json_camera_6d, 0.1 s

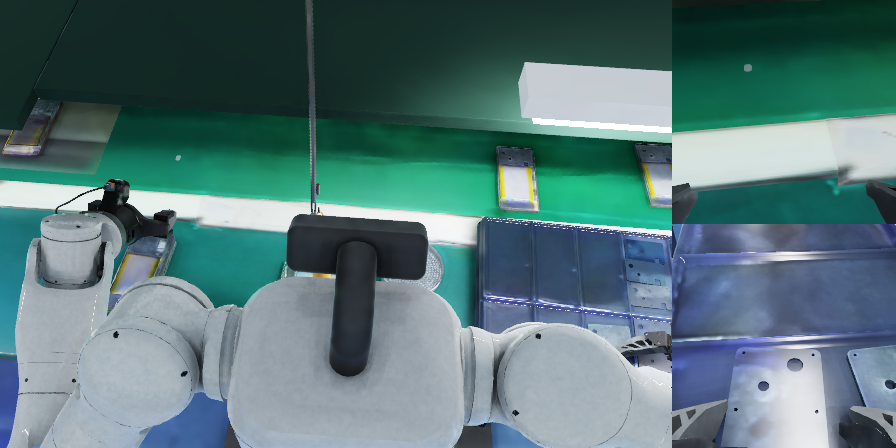R 472 244 1052, -74 17 65, 23 -84 49, 57. L -337 -24 1134, 14 -26 96, 98 15 -10, 78. Camera 1044, 0 -56 -83
{"right": {"position": [0.472, 0.244, 1.052], "rotation": [-0.625, -0.517, -0.585, 0.235, -0.839, 0.490], "gripper": 0.057}, "left": {"position": [-0.337, -0.024, 1.134], "rotation": [0.121, -0.953, -0.277, 0.983, 0.153, -0.099], "gripper": 0.078}}

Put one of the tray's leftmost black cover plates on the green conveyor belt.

{"right": {"position": [0.471, 0.244, 1.053], "rotation": [-0.624, -0.519, -0.584, 0.237, -0.838, 0.491], "gripper": 0.035}, "left": {"position": [-0.337, -0.024, 1.134], "rotation": [0.120, -0.953, -0.277, 0.983, 0.153, -0.100], "gripper": 0.079}}
